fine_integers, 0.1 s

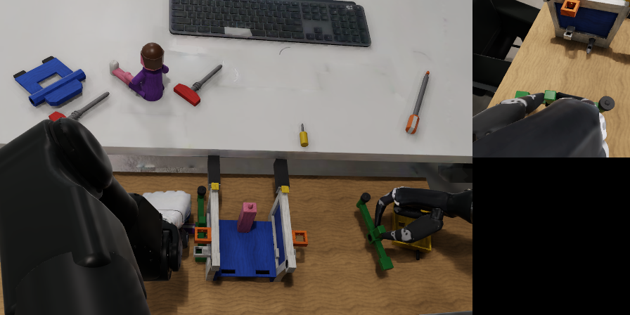R 411 -171 -39, -34 62 -71, 92 39 -9, 13, tips -22 95 165, -22 132 173, -27 102 120, -46 104 116, -64 103 111. L 429 155 -103, 7 -31 -95, 100 7 5, 17, tips -5 95 163, -4 135 174, 7 99 121, 26 105 118, 44 109 116. Camera 8 192 713, 57 -13 -81, -2 -99 14
41116,-17057,-3854,-13653,-19808,-4484,1349,-2154,9467,16547,-2241,13240,17286,-2697,10189,12040,-4558,10408,11589,-6388,10252,11107,42930,15493,-10321,19628,20897,-2613,1652,-527,9493,16309,-441,13473,17354,656,9920,12146,2571,10548,11808,4427,10859,11563

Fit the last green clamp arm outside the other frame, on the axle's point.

42018,-13728,-3543,-13924,-19790,-5071,0,-2155,9455,16551,-2241,13248,17289,-2697,10190,12039,-4558,10408,11589,-6388,10252,11107,42927,15490,-10320,19632,20904,-2587,0,-535,9434,16331,-438,13434,17339,658,9918,12153,2571,10548,11807,4429,10858,11570
